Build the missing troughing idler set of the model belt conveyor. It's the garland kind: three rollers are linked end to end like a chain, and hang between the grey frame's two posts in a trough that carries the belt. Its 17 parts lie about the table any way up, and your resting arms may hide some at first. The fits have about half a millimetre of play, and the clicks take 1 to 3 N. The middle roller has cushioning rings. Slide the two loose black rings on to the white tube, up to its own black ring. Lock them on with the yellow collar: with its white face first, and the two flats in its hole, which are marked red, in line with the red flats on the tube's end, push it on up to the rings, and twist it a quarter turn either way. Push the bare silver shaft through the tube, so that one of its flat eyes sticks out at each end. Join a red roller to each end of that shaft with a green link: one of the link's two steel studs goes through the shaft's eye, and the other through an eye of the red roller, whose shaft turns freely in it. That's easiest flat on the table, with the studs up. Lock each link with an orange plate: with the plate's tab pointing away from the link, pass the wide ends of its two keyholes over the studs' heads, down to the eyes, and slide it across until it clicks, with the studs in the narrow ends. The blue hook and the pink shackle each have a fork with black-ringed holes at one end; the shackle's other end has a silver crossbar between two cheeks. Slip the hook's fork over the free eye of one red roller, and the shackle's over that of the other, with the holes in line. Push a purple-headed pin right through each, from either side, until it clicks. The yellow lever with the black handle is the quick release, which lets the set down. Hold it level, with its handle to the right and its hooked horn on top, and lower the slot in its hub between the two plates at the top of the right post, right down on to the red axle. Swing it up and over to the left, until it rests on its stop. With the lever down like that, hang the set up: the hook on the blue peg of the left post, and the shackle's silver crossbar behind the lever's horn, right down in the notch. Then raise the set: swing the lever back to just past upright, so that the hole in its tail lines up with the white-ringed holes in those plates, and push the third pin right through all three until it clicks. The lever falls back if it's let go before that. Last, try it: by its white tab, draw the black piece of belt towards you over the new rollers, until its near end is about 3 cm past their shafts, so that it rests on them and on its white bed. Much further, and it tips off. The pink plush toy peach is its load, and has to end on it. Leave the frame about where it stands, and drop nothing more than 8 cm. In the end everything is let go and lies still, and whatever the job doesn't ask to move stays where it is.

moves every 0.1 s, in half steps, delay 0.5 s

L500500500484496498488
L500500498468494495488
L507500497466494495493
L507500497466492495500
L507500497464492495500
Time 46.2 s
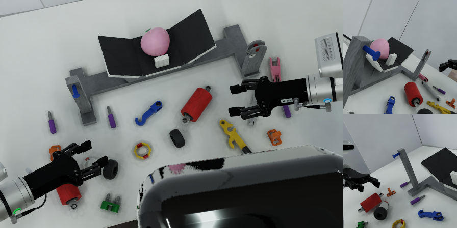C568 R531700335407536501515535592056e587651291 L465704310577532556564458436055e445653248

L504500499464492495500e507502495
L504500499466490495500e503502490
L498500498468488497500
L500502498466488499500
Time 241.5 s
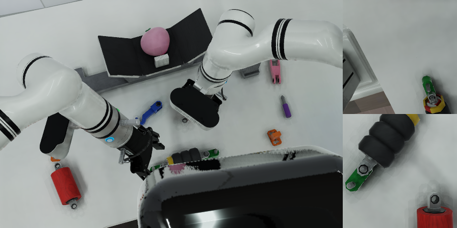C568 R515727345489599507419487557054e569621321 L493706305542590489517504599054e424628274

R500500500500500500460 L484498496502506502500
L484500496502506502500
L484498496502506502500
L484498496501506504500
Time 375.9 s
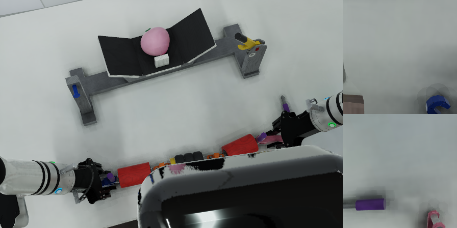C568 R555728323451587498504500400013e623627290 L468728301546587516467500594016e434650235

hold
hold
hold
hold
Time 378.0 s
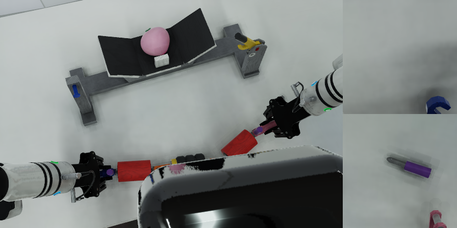C568 R552721329456590502542523412013e622622295 L467721305540586532490470595016e434649226

R496478516536492503490 L494480513532504515490
R494480515534492503490 L492482513532504517490e513478453
R489480517536492503490 L490482513530504517490e506478460
R487480516536494503490 L488482514530506519490
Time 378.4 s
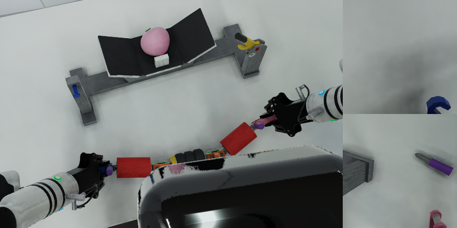C568 R551716332451585522546546424013e628623284 L467717307534580550499447585016e440648212

R487480516534494501490 L488482514530504517490
R487480516534494501490 L490484515530502519490
R485480518536494501490 L485486516527502520490
R485484516536496499490 L487484518527502520490
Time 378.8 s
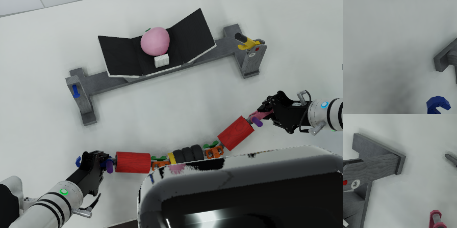C568 R548711336447575539549565442013e629626273 L467713310528570566511429570016e443644203

R483482516536496499490 L487482520529504523490
R483482518536496499490 L489484523529504525490
R482484515535498499490 L486484524529502525490
R479484517535498499490 L490482525529502525490
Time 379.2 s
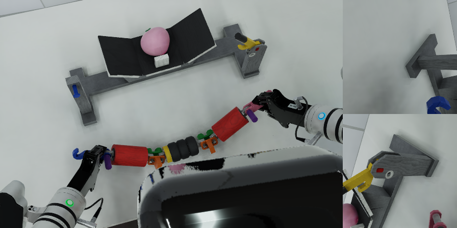C568 R545708339444563554552578464013e626632261 L466710313522558579524419553016e442641199

R479482517537498497490 L492480527531504525490
R470480524534498491490 L491480535524502528490
R468480528528500488490 L490482539516502529490e537524512
R475484520519502493490 L495484532511500518490
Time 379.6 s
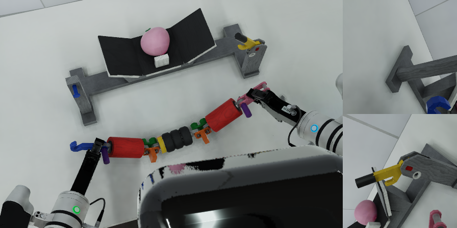C568 R541705342443547567555583488013e619639253 L464708317515544589539415535016e438641201

R482492515509502493490 L497494522502500514490
R483492518505502491490e482512501 L495494521498500512490
R485490516505500491490 L493492519499498508490
R490492511 L497496510
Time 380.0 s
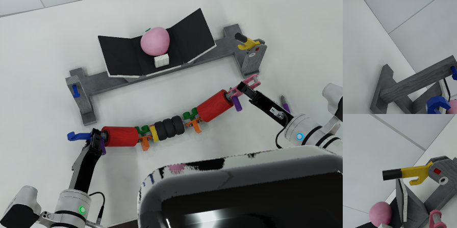C568 R536702347444534575561579510013e610645248 L462704323510531594557420520016e440644205

R494494511502502498490 L497496510501500504490
R492492511503502496490 L495496509499500506490
R491492509503500496490 L496494512499500506490
R495494509503500494490 L498494512499500506490
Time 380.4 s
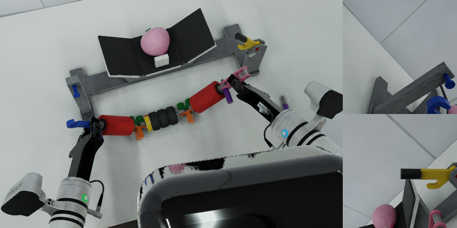C568 R532701349446534577566574514013e604648247 L461704327507532594564426521016e445647206

R495496509503502494490 L497496510
R493492509503502496490 L497494510501500504490
R497496506 L495496507
R501494506 L497496506
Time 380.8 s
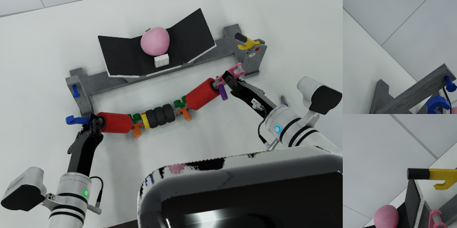C568 R530701351447535577568572514013e601650247 L460704328506533594566428521016e447647206

R503496505 L497496504
R504496503 L498496502
R504496503 L500496502
R504494503 L499496504
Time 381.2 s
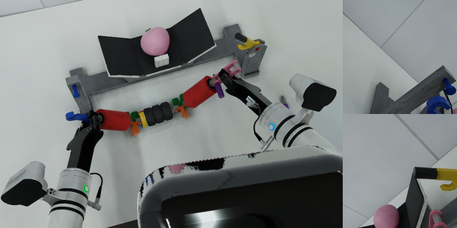C568 R528700352449536578571569515013e599651246 L460704330505534594568430521016e448648207

R504496503 L498496502
R504496503 L498496502
R504496503 L498496502
R504496503 L498496502
R504496503 L498496502
R504496503 L498496502
R504496503 L498496502
R502498502 L498496502
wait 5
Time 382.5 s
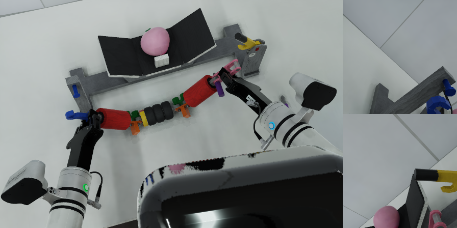C568 R528700352449536578571569515013e598651246 L460703330505534594568430521016e448648207

R498500516502498500490 L496500514500496502490
R494500529504494503490 L492500527499496504490
R492496523504496503490 L497500520
R493496519504496501490 L497500518500498500490
R493500521504496503490 L495500519500496500490
R495496521 L499498520
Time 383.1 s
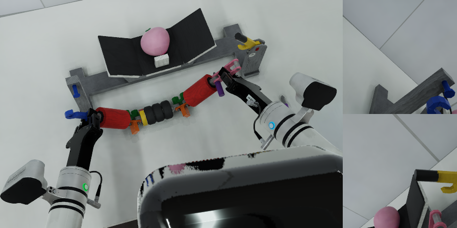C568 R528700353449536578571569515013e599651248 L459703331504534594569431522016e449649208

R496496516502496502490 L500500514500498500490
R498498512 L500500512
R502498510 L500500512
R503496509 L500500510
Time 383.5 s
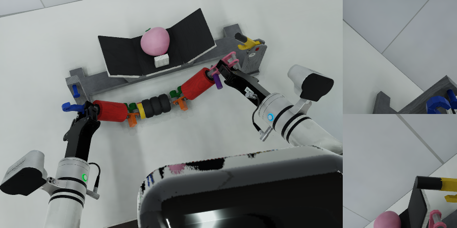C568 R527700358446533577569570519013e601652254 L457703336501534594569432523016e451650210

R503500509 L500500510
R502500510 L500500510
R502498510 L500498510
R503500507 L501500506
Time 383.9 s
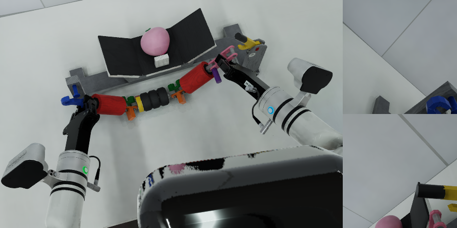C568 R527700361444531577568570521013e602652258 L457703338500534594569432524016e453652212

hold
hold
hold
hold
